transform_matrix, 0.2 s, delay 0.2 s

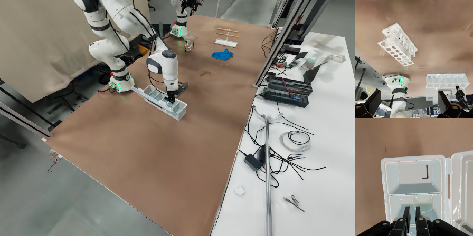R 492 -561 114, 0 0 -100, -14 -99 0, 13. L 229 154 372, -12 -70 -70, 99 -16 0, 88. Camera 859 -1113 845, -30 49 -82, 88 48 -3
right matrix: 0.991 -0.136 -0.003 0.492 -0.136 -0.991 0.000 -0.561 -0.003 0.000 -1.000 0.114; gripper: 0.013
left matrix: 0.116 0.986 -0.116 0.229 0.695 -0.164 -0.700 0.154 -0.709 0.001 -0.705 0.372; gripper: 0.088

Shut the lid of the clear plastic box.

right matrix: 0.990 -0.139 -0.006 0.490 -0.139 -0.990 0.004 -0.563 -0.007 -0.003 -1.000 0.121; gripper: 0.012
left matrix: 0.116 0.986 -0.117 0.229 0.695 -0.164 -0.700 0.154 -0.709 0.000 -0.705 0.372
